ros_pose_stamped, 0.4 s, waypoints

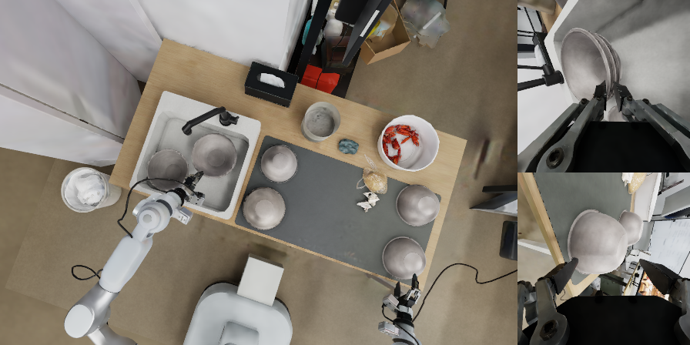R 522 -512 85, 83 -12 -55, 54 -6 84, 101. L 672 372 128, 60 -17 -78, -75 22 -62, 16. Camera 649 139 1324, 8 2 -100, 29 -96 1
right_pose: {position: {x: 0.5223, y: -0.5120, z: 0.0853}, orientation: {x: 0.661, y: 0.581, z: 0.309, w: 0.362}}
right_gripper: {position: 0.1014}
left_pose: {position: {x: 0.6719, y: 0.3719, z: 0.1279}, orientation: {x: -0.567, y: 0.755, z: -0.262, w: 0.197}}
left_gripper: {position: 0.0162}

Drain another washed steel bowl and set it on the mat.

right_pose: {position: {x: 0.4935, y: -0.5036, z: 0.1078}, orientation: {x: 0.659, y: 0.582, z: 0.313, w: 0.361}}
right_gripper: {position: 0.1013}
left_pose: {position: {x: 0.6719, y: 0.3720, z: 0.1278}, orientation: {x: -0.567, y: 0.755, z: -0.262, w: 0.197}}
left_gripper: {position: 0.0167}
